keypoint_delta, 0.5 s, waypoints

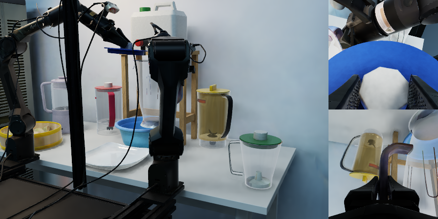R 54 128 1215, 30 64 71, -94 9 32, 16. L -130 -11 1155, 82 55 -16, -19 -1 -98, 40. Camera 421, 0 18 98, 100 1 0

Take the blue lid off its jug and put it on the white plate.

R500500500485501505515498495 L497572467501493508492491428
